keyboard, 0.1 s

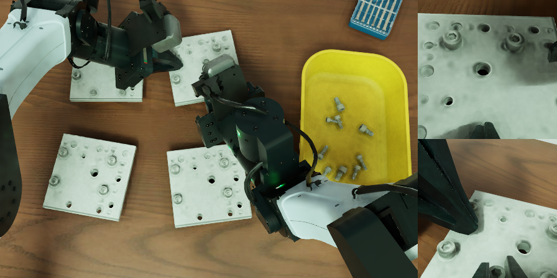R 11 642 295, -46 38 80, 87 0 49, 9. L -44 664 336, 79 61 6, 13 -6 -99, 0. Camera 712, 2 95 30, 100 -2 0

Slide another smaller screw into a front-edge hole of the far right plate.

R> x6
